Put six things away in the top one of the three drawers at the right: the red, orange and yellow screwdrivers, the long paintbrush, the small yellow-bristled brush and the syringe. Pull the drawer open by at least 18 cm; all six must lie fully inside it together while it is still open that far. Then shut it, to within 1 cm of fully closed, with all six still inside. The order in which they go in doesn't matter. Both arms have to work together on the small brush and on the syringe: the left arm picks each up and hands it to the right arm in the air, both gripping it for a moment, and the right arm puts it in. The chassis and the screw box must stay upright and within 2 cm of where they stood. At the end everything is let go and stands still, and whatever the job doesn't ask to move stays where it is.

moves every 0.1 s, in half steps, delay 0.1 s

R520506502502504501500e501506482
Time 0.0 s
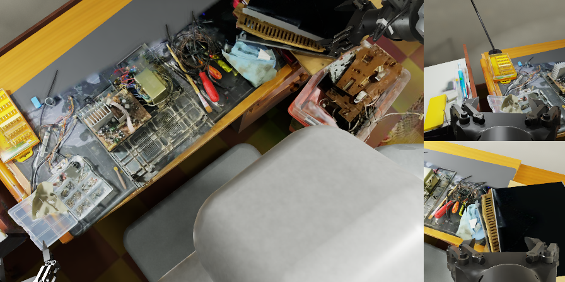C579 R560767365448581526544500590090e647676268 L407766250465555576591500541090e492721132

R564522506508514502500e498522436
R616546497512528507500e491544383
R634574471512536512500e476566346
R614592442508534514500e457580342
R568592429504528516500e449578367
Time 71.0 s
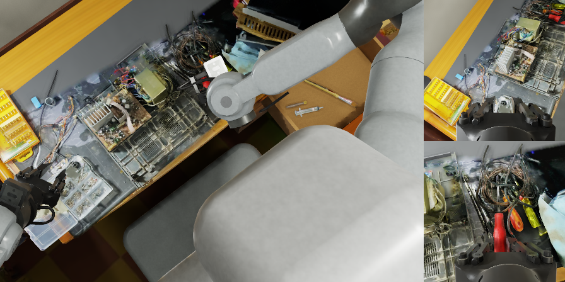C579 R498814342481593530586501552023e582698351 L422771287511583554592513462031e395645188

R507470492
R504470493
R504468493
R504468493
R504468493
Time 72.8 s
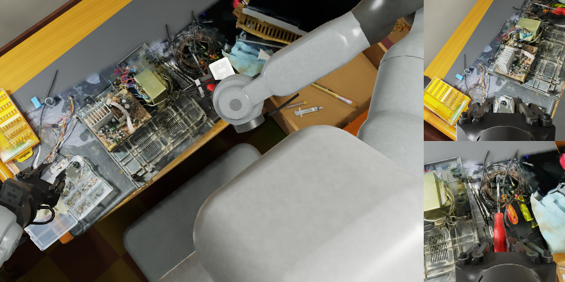C579 R499805339478593530585503552023e589695349 L422771287511583554592513462031e395645188

R518518506499488513490e569504471
R535520504499486513490e586500461
R552520503502484513490e597490451
R573520495502480508490e605476441
R595518485502474504490e605458433
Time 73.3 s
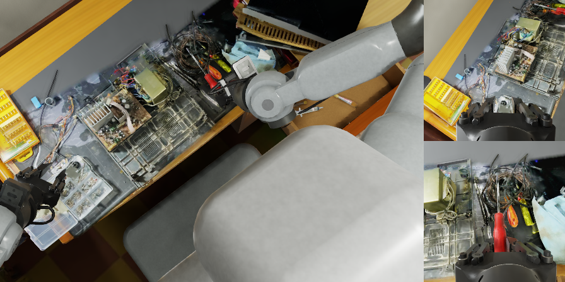C579 R505808340460588527574513566023e608692340 L422771287511583554592513462031e395645188

R615516475501470498490e601440428
R636516463498468492490e591424426
R651514453495466485490e575410428
R664510444494464478490e559402433
R669504440492466474490e542398441
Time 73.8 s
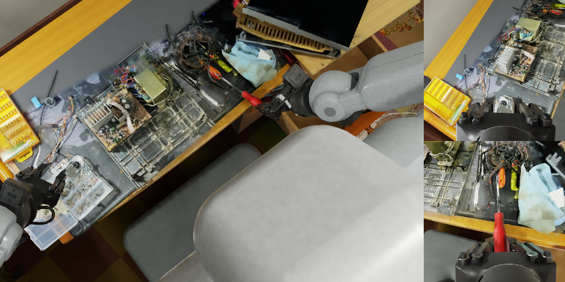C579 R535810329459590512548511587023e627676324 L422771287511583554592513462031e395645188

R666496436490470473490e526400448
R656492442490472471490e514408457
R636488448489476472490e503422467
R601486463491484480490e497440477
R565490476494490487490e497462486
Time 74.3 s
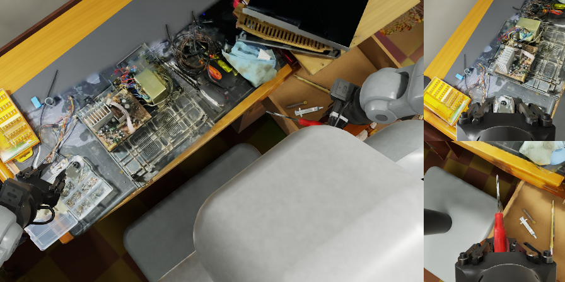C579 R569808316478597496528511595023e632657314 L422771287511583554592513462031e395645188

R530496488497496493490e499484495
R509498496
R505500496
R502500497
R502500497
R502502497
R502502497
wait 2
R504506505502502501490e499504502
R510524522504504500490e499516509
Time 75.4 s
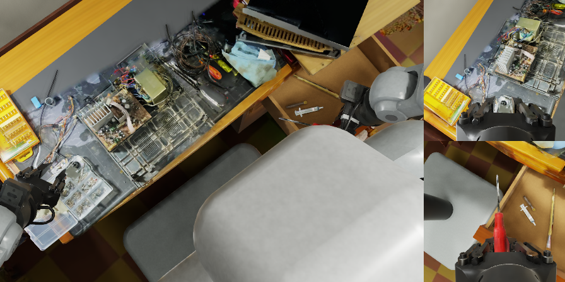C579 R573808315480598495527511596023e631655314 L422771287511583554592513462031e395645188

R521548543506506501490e498532520
R529568564510510503490e494548529
R542586578512512503490e491560534
R550598588513512501490e489574538
R556604594516512500490e485582537
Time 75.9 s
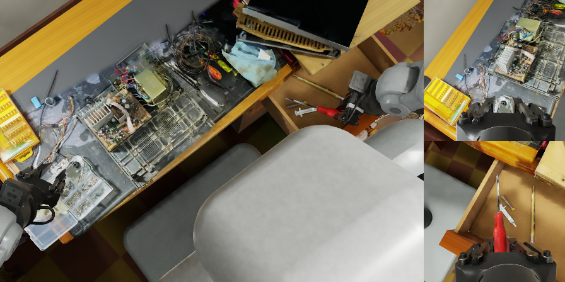C579 R581825332478597506535502594023e630666320 L422771287511583554592513462031e395645188

R556606597519510500490e480586537
R557602592519508500490e475588534
R552594589521506501490e474586529
R546582583521504501490e472582523
R535568574519500500490e472572520
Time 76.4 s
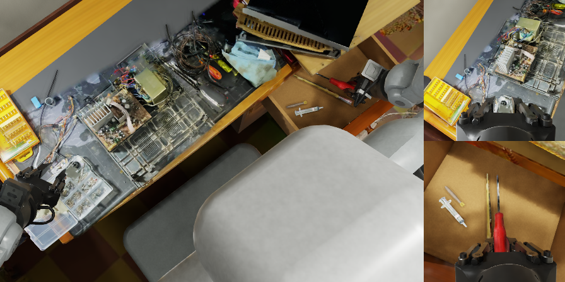C579 R595848357478594525542486590023e625684327 L422771287511583554592513462031e395645188

R522554564516500500490e475562515
R513538548512500500490e480546509
R506522529507498500490e488528504
R504510509e495512501
R502504501
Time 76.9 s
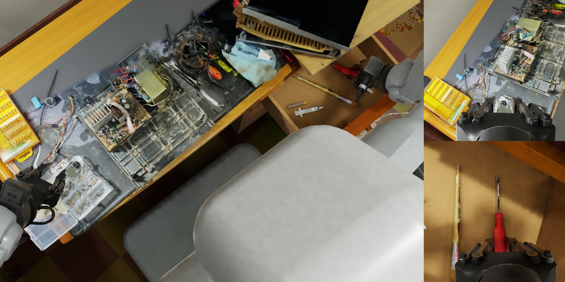C579 R598856368478591534541477588023e621695329 L422771287511583554592513462031e395645188

hold
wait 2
R499500502502500501514
R499500502500502500513
R501500498500500500511
hold
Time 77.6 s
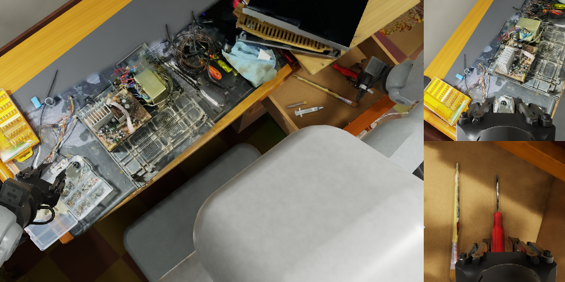C579 R598856368478591534541477588034e621695329 L422771287511583554592513462031e395645188

hold
hold
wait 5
R498492499497502501500e503492499
R492472490495504501500e511470497
R484442484490506506500e521440492
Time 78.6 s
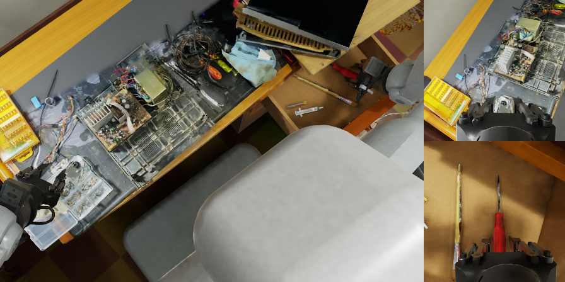C579 R597855366477592532542479588034e622691328 L422771287511583554592513462031e395645188

R473412467487510511500e532412482
R463388452483512513500e542394465
R444372429481514517500e547386444
R429360416480514521500e550386425
R407356402479516527500e550398404
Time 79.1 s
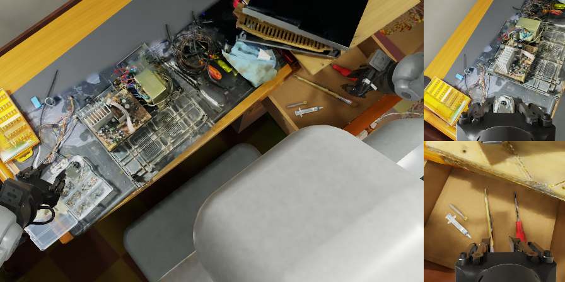C579 R585828348468593518551501586034e631670318 L422771287511583554592513462031e395645188

R392356403481514528500e546412392
R391366402483512529500e540432391
R394380416485510529500e530450399
R415406435489508522500e521468417
R447440464495506513500e513482447
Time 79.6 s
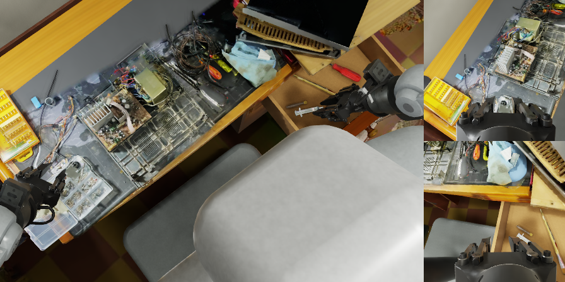C579 R559798324448585507556527579034e639654298 L422771287511583554592513462031e395645188

R479474488499502506500e505492475
R498494499
hold
hold
hold
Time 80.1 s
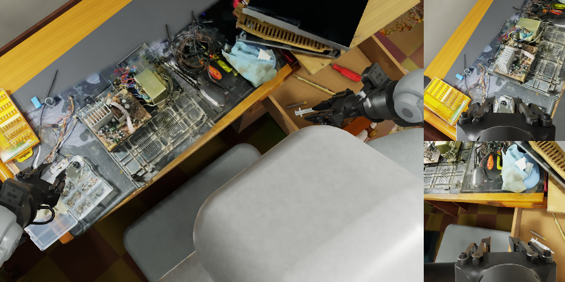C579 R556795322446584507556529578034e640654294 L422771287511583554592513462031e395645188

hold
R492502505e501508505
R471512513498504503500e501526522
R441524521497508505500e497552547
R412534527498506508500e489574573
R387538526496504507500e476588595
R372540531495502504500e455592615
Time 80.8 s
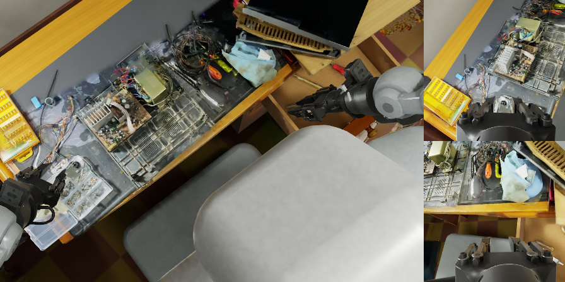C579 R542801329444582510561532573034e636665306 L422771287511583554592513462031e395645188

R363538527496498500500e432586629
R366536529499496495500e408572634
R374530527502492489500e389554632
R388520531506490482500e371528626
R406504549513486478500e361498612
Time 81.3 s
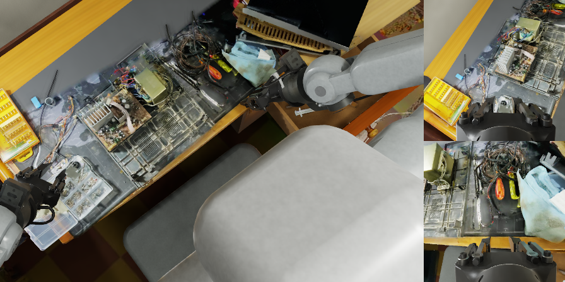C579 R515811337453588509564527572034e617679334 L422771287511583554592513462031e395645188

R421492555518486478500e363480593
R442486554519488476500e372466570
R458482552518490478500e390462551
R469480544516492484500e415464533
R483486529511496490500e448476518
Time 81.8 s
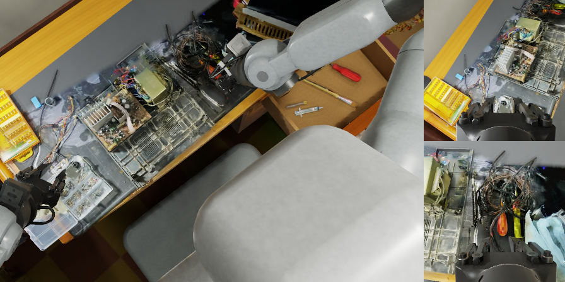C579 R504809349468593519563506578034e591676351 L422771287511583554592513462031e395645188

R491494511505498496500e477488507
R496498502
hold
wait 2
R496512502500500500495
R494522506500500500495
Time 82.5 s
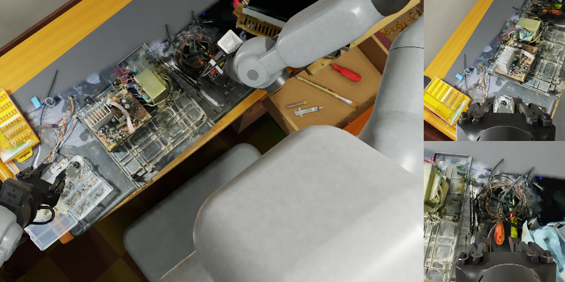C579 R502809352470593522562501578034e585674353 L422771287511583554592513462031e395645188

R494530506
R491528504
R491528504500502500500
R490528506
R493518500498500499470
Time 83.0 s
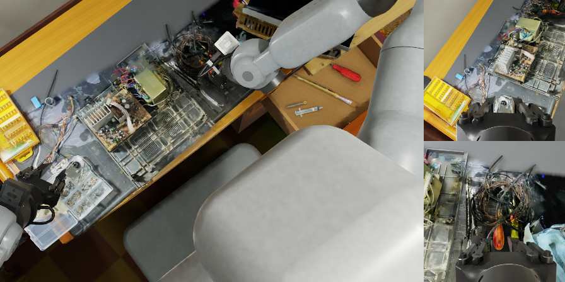C579 R501815354471593522563501578030e580676354 L422771287511583554592513462031e395645188

R497508498498500499470
R497502498499500502481
R498502496499500502482
R499502497500500500482
R509498489
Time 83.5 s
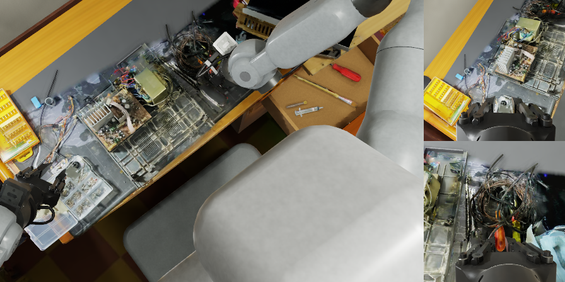C579 R500816354471593522563501578020e580677355 L422771287511583554592513462031e395645188

R517494482
R524492479
R522490483
R522490483
R522488483
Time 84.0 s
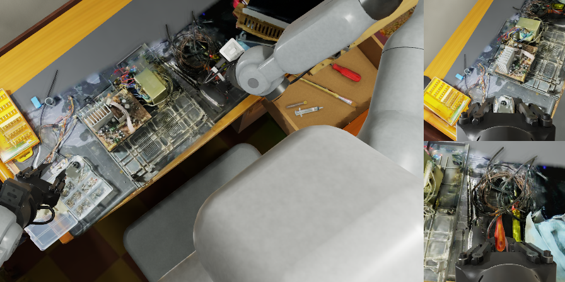C579 R505815349471593522563501578020e583677354 L422771287511583554592513462031e395645188

R522488483
R522490483
R513494489
R509486493500498500490
R508476495500496500490
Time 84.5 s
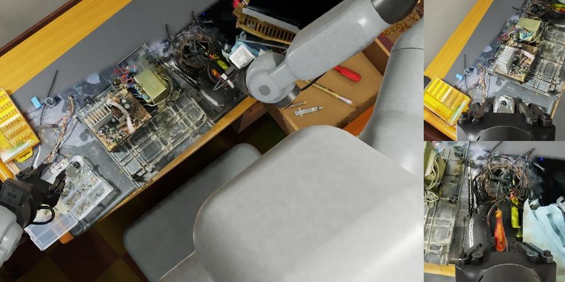C579 R509813346471593521562501578020e588675352 L422771287511583554592513462031e395645188

R510472494500494500490
R510472494
R510470492501496503490
R510470492501494503490
R511472493500496500490
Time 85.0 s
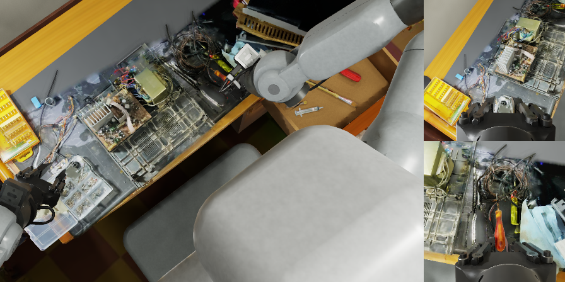C579 R512806343470593520558501582020e595672349 L422771287511583554592513462031e395645188

R509472493500496500490
R505480496
R503490499
hold
hold
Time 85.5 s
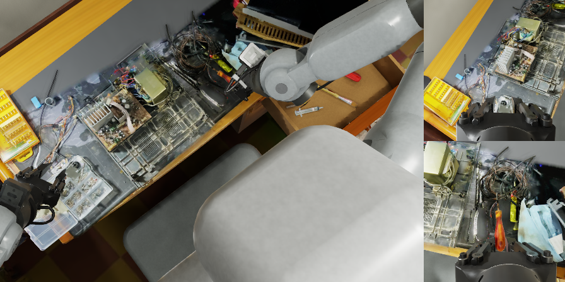C579 R513802342469593519557501582020e601672346 L422771287511583554592513462031e395645188

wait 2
R504506493499500502490e510506494
R515520474494502506490e537524480
R536534452488504512490e571540459
R565544438487508513490e601544432
R595546435488512512490e615534408
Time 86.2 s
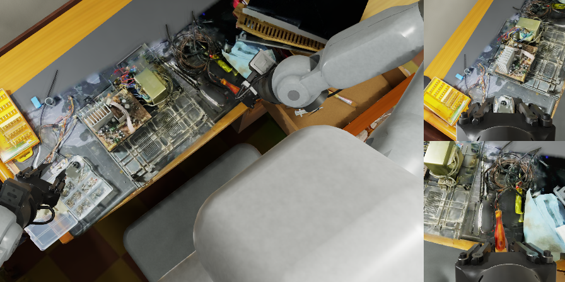C579 R518807335462591515556509582020e612675338 L422771287511583554592513462031e395645188

R622540436491512507490e617510390
R642528442496512500490e605482383
R642516450497510493490e583460391
R620506462500506493490e558454411
R581500478500504496490e534464443
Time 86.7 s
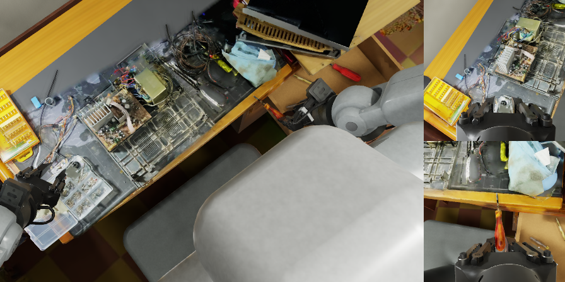C579 R547813322462591515560512579020e633675317 L422771287511583554592513462031e395645188

R538500490e513482475
R510500499
hold
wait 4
R506508506e497502505
R526530518500500496490e490506517
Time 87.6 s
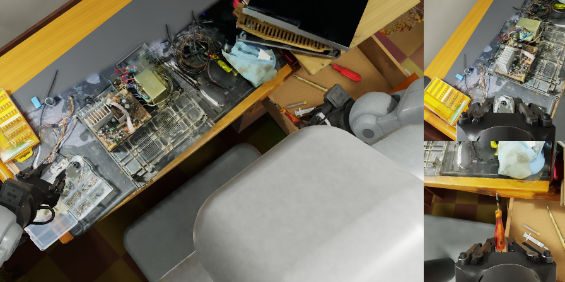C579 R552813321463592515561512578020e636671312 L422771287511583554592513462031e395645188

R556560536502500492490e480512534
R579584552503498490490e471520548
R598602563503494488490e463528557
R605608574505492487490e457538560
R606606580507488488490e452548560
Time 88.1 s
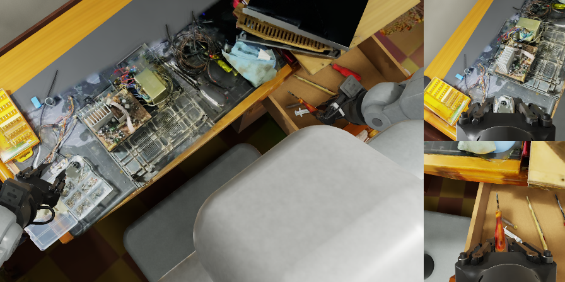C579 R571833336468593518560505580020e629677322 L422771287511583554592513462031e395645188

R602602575506486490490e451554555
R588588578510484492490e451556547
R567574575509482493490e453556540
R552562557506484494490e460552528
R535546542507486497490e470542519
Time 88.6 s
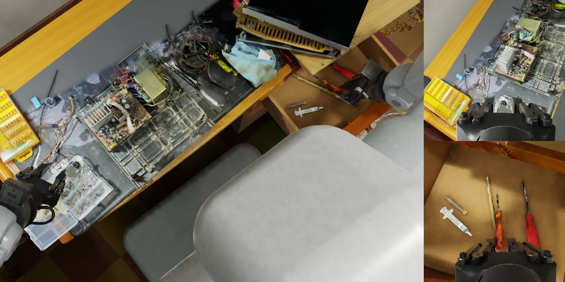C579 R589852354471593520550497587020e619687333 L422771287511583554592513462031e395645188

R519528523503492499490e479528511
R508514507e490512506
R502504501
hold
hold
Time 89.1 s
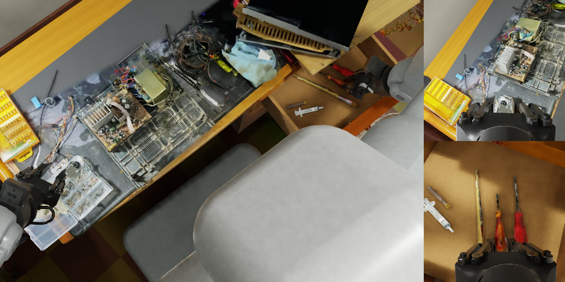C579 R593856358470593521546495589020e615692335 L422771287511583554592513462031e395645188

hold
hold
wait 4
R500502500500500500514
R500500500500500500513
R500500500500500500511
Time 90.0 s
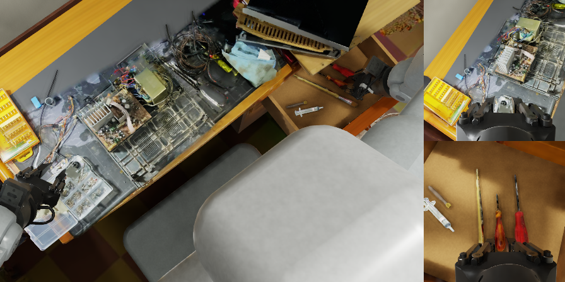C579 R593856358470593521546495589028e615692335 L422771287511583554592513462031e395645188

hold
hold
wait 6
R499492497e507492497
R491470488496498502500e521472489
R477440477492498505500e540444472
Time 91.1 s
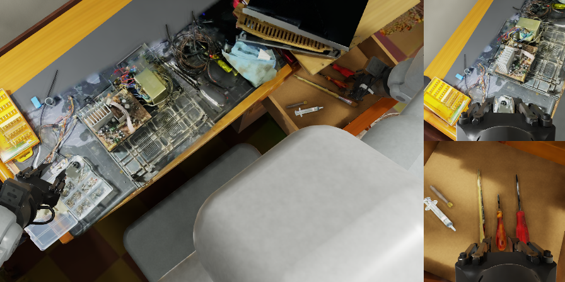C579 R592854356469593519545497589031e618689332 L422771287511583554592513462031e395645188

R458412468491500511500e559426451
R437388458490500517500e575418426
R416370450492500521500e583420400
R397360443495498525500e584434375
R371354444499498530500e579458356
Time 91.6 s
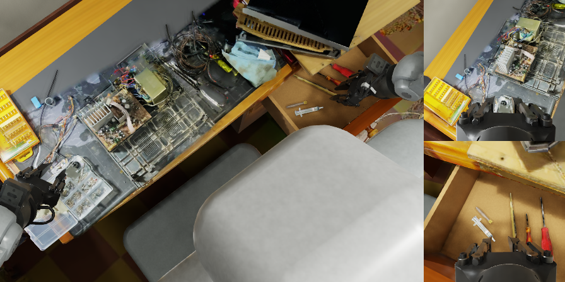C579 R575828340457590507540512591031e633674315 L422771287511583554592513462031e395645188

R364352451505496531500e566480351
R372362454509496528500e551500356
R389380464509496524500e536516373
R410404474507496520500e523522399
R445438491506500513500e512518437
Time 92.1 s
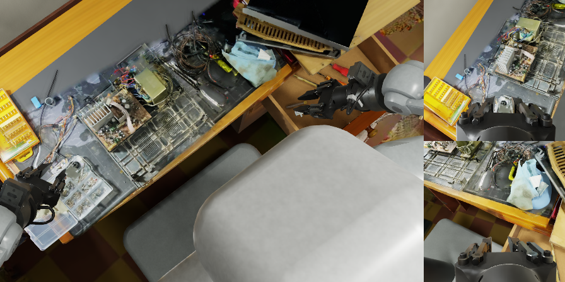C579 R546797328439579507531516594031e645671286 L422771287511583554592513462031e395645188

R478474498504502505500e505508473
R496494500
hold
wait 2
R496500507e499502506
R482500515501502503500e497504524
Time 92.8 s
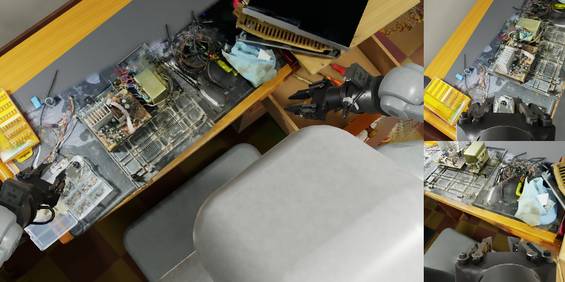C579 R543794328437577509532515594031e646673283 L422771287511583554592513462031e395645188

R463500527501502505500e492508549
R446502535501504505500e485512575
R430504542501506505500e478514596
R418506544500506504500e465516614
R412510545499506502500e452516627
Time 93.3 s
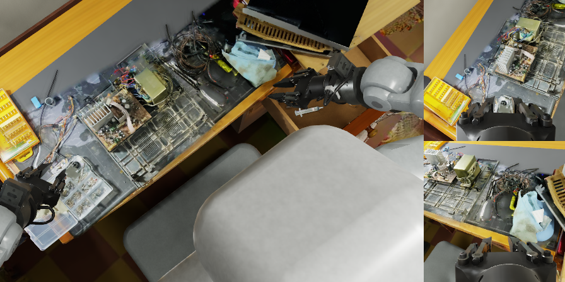C579 R530795338435575515539516591031e640676299 L422771287511583554592513462031e395645188

R408514545501506498500e434512638
R408520541500508496500e416510641
R412526534499508490500e398506639
R419532526500508484500e383504633
R427530524502508480500e368496624
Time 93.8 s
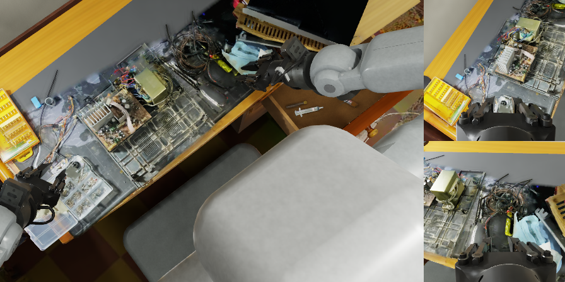C579 R511801351443579522552513585031e620678330 L422771287511583554592513462031e395645188

R439530517503506476500e357490610
R452528513507506472500e351486593
R463522511510506471500e347482577
R475516503511504469500e351478558
R486506508511502469500e361478543
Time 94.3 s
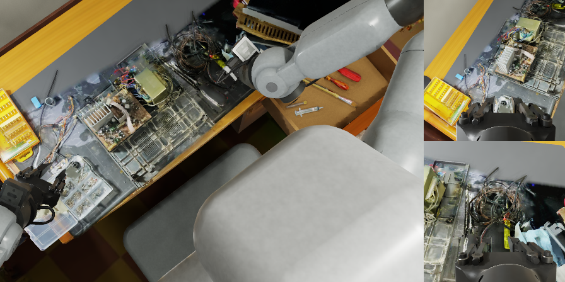C579 R505808355469589532562493578031e587675352 L422771287511583554592513462031e395645188

R491498507512502472500e372478526
R497492510515502474500e388480517
R497490505513500478500e404484508
R496492502509500485500e431488503
R496494502507500492500e458492500
